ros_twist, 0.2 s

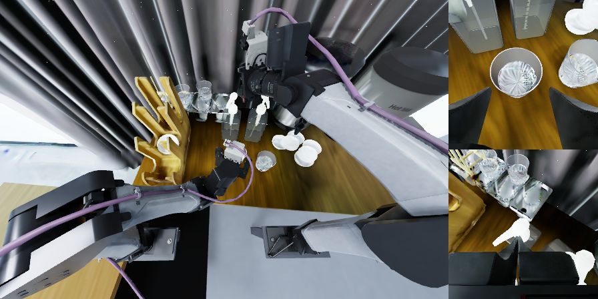R 453 -68 310, 79 46 -40, 50 -86 0, 0. L 296 -64 93, 85 -42 -31, -43 -90 3, 86. Camera 54 -10 586, 51 -1 -86, -1 -100 0

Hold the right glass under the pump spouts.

right_twist: {linear: {x: 0.000, y: 0.000, z: 0.000}, angular: {x: 0.00, y: 0.00, z: 0.00}}
right_gripper: {position: 0.000}
left_twist: {linear: {x: 0.032, y: -0.016, z: -0.149}, angular: {x: 0.00, y: 0.01, z: 0.01}}
left_gripper: {position: 0.087}
